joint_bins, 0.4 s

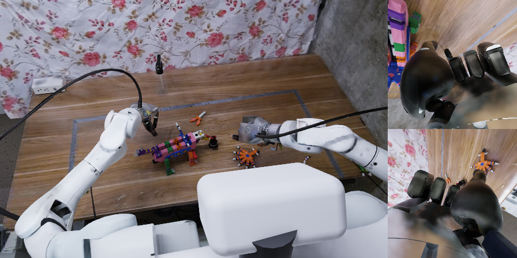R joints -65 -71 4 -145 -54 26 44, 426 -170 200, 38 -27 -88, -61 -79 -2, 54, tips -3 -139 241, -3 -205 242, 9 -149 145, 31 -152 139, 49 -153 126. L joints 27 53 42 -116 39 21 -45, 573 157 127, -5 -10 -99, 100 1 -5, 22, tips -32 155 225, -31 187 222, -17 158 128, 3 162 122, 21 171 111. Camera -174 120 1060, 61 -9 -78, -15 -99 0

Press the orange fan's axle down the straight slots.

151 174 69 133 91 85 175 153 128 128 128 128 128 128 128 128 128 128 128 128 128 128 128 128 128 128 128 128 128 128 57 128 128 128 128 128 128 128 128 128 128 128 128 128 128 128
